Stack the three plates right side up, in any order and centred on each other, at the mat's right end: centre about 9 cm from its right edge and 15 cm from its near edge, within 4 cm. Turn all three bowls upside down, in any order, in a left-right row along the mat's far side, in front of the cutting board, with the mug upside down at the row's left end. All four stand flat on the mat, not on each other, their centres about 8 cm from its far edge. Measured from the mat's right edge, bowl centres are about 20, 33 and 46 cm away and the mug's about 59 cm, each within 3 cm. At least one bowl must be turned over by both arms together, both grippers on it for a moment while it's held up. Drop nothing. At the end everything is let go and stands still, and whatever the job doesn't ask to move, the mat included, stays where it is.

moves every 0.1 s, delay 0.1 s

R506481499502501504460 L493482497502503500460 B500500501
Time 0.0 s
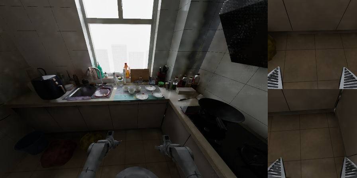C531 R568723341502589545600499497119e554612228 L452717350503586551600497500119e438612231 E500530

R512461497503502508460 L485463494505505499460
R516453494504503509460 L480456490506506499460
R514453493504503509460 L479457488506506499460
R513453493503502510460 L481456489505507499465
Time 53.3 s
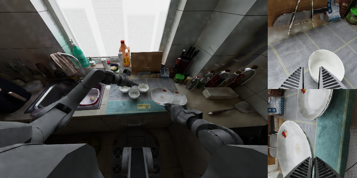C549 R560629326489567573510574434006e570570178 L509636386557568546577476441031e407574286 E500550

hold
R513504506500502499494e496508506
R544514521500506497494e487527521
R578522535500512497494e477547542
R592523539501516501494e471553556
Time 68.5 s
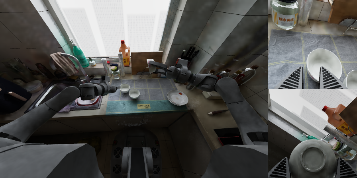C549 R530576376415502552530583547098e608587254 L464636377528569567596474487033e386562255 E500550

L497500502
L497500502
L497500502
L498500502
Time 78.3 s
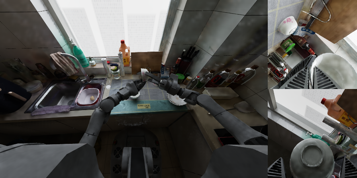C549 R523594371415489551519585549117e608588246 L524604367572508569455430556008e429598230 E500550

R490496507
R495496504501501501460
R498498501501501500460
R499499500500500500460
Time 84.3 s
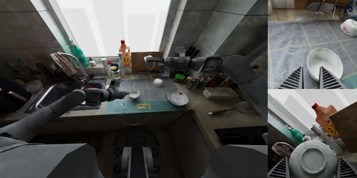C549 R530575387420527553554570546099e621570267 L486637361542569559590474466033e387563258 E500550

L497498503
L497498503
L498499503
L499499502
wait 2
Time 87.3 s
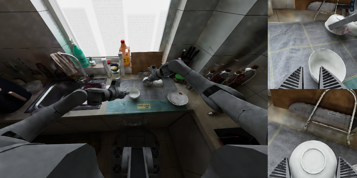C549 R538648411477582552592500540099e590577297 L487639363541569560591476466033e388565259 E500550

R499503501 L505508509
R499503500 L505508509
R500504500e505497500 L505509509
R500505500e506497500 L506510509
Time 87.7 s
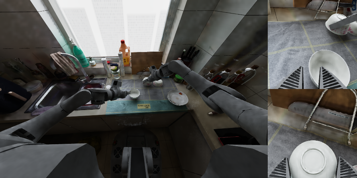C549 R537650411477582552591500541099e590577296 L489643367541569560591476466033e391568262 E500550

R503502503 L506510510
R501501503 L505509509
R500505501 L505508509
R499507501 L505509508
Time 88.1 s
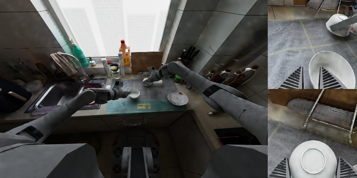C549 R538651412477582552592500540099e591576297 L491647370541569560591476466033e394571264 E500550

R500507501 L505508507
R499506501 L504507506
R500507500 L504506506
R500505500500500500515 L502503504500500499467
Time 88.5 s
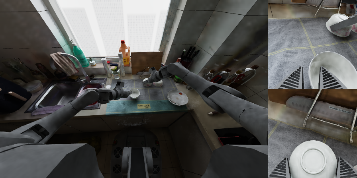C549 R538653412477582552592500540099e591577296 L492650372541569560591476466033e396573266 E500550

R500503500500500500515 L501500503500500499467
R499502499500500500514 L500500502500499500485
L499500501500499500492
L500500500500500500492
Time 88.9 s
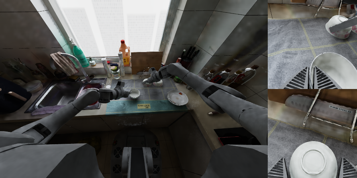C549 R538654412477582552592500540110e591577296 L493650373541569560591476466008e396574267 E500550

L500501499500500500492
hold
R502478494 L500485500
R505454488 L500470500
R504457489500499503509 L502470500499499496492
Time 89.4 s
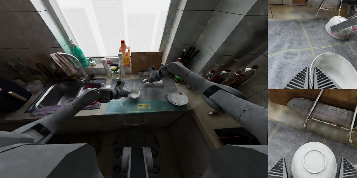C549 R538648411477582553592500540111e592576296 L493647373541569560591476466008e396573267 E500550

R501474492499498505509 L503479500498497492492
R499482492499498508505e523488495 L503486498495494488492
R497479492499498511500e527487492 L505487496493493484492
R501476494500498512500 L506488497493492482493
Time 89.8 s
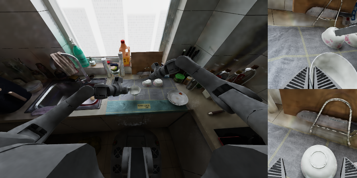C549 R537638407468580551590509542118e599573295 L493638373546566559589464472008e394572265 E500550

R499476493500498513500 L506489497493492482493
R497481488499498513500 L507489496492492482493
R497483486498497513500 L506489496492491482493
R496484486499497513500 L506489496493491482493
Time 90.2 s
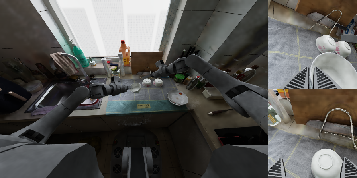C549 R536629404453573549586525545118e607570290 L495633373554560559580441486008e394574259 E500550

R496483486499498513500 L507489496493492481493
R495485484498498513500 L507488496492492481493
R495485484498497513500 L506488497492491482493
R495485484499497513500 L507488497493491482493
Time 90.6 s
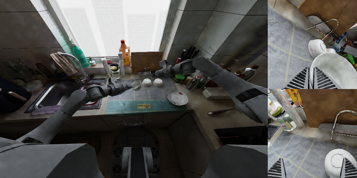C549 R533622398438564546578540548118e613569284 L498628372561551560563423501008e396577252 E500550

R496485485499498513500 L507488497493491482493
R496486484499498513500 L507487497492492481493
R495486484499498513500 L506487497492492481493
R496486484498498513500 L506487498493491482493
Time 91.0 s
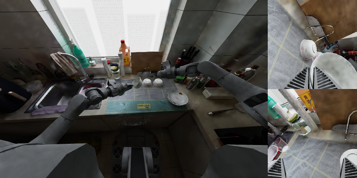C549 R530616392426552543567554551118e616569279 L501623371566542563542411516008e399582245 E500550

R496486484498498513500 L506487498493491482493
R496486484499498513500 L507486497493491481493
R495486484499498513500 L506486498493491481493
R495486483498498513500 L507486497493492481493
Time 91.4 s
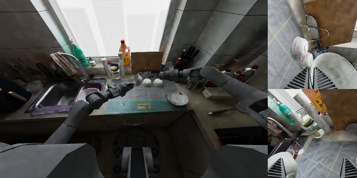C549 R528610386416538540555565552118e618570274 L503619370567532567517406529008e404586238 E500550

R495486484498497513500 L506485498493492481493
R495486484499497513500 L505485498493491482493
R495486485499498513500 L505485499493491482493
R494486483499498513500 L506486498493491481493
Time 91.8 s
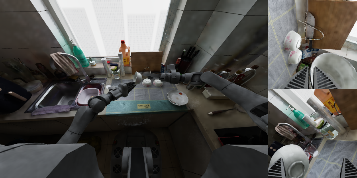C549 R525604379409523535540575553118e619571270 L505613369566522572490408538008e411590231 E500550

R494486484499498513500 L507487497493492481493
R494485484498498514500 L507486497492492481493
R494485484498498514500 L507486497492491481493
R494486484499498513500 L507486497493491481493
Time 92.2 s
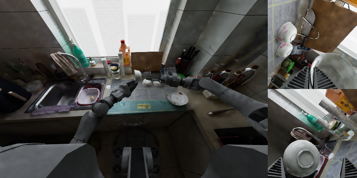C549 R523599372406507532524581553118e618574266 L508608368562514578464418544008e420593224 E500550

R494486484499498513500 L506486497493491481493
R497491490499498509500 L503491499496495488493
R499497497499499504500 L500496500498498495493
R500498501
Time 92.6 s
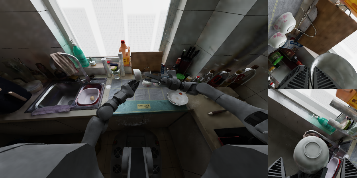C549 R521595367405494529511584553118e616577264 L510604368557509582445430545008e428595219 E500550

R500498500
hold
hold
hold
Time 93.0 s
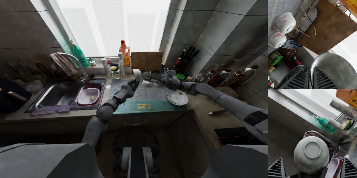C549 R521595368405494529511584553118e616577264 L510604368556509582445430545008e429595218 E500550

hold
hold
R494498502
R489498504500501502500
R485497505
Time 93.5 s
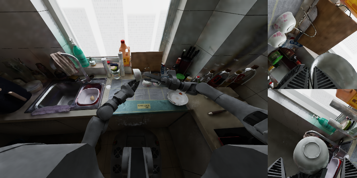C549 R520595368405494529511584553118e615578265 L510604368556509582444431546008e429595218 E500550

R484497505499501503500
R484496505499500503500
R484496505500500503500
R486497506500501503500
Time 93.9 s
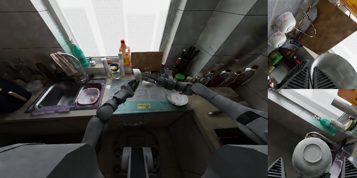C549 R514594369405491530508585552118e612580266 L510604368556509582444431546008e429595218 E500550

R489499505
R488499505
R487497506
R485497506
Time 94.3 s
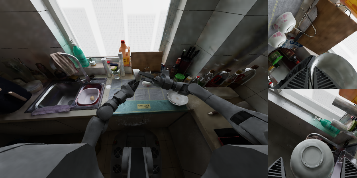C549 R509594371405489531507586551118e609583267 L510604368556509582444431546008e429595218 E500550

R489497504
R494497502500500501460
R498498501500500500460
R499499501500500500460
